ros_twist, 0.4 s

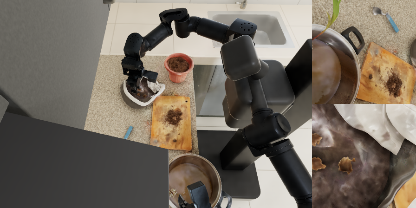R 513 -159 63, -1 0 -100, 26 97 0, 35. L 273 432 245, 22 -60 -77, -94 -35 1, 41. Camera 383 551 1054, 1 -53 -85, -100 -2 0

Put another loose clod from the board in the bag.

right_twist: {linear: {x: -0.011, y: 0.009, z: 0.038}, angular: {x: -0.01, y: 0.01, z: 0.00}}
right_gripper: {position: 0.036}
left_twist: {linear: {x: 0.000, y: 0.000, z: 0.000}, angular: {x: 0.00, y: 0.00, z: 0.00}}
left_gripper: {position: 0.040}
